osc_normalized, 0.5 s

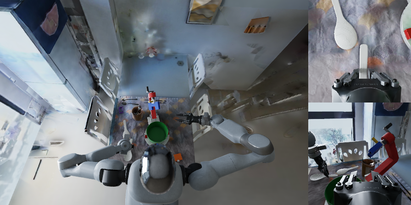R 435 -162 304, 24 91 -34, 97 -26 0, 38. L 270 216 21, 26 -1 -97, -6 -100 0, 23. Camera -87 26 1425, 50 -1 -87, 3 -100 2

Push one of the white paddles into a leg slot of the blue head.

[0.000, 0.000, 0.000, 0.000, 0.000, 0.000, 0.24, 0.006, -0.002, 0.019, 0.000, -0.004, -0.002, 1.00]
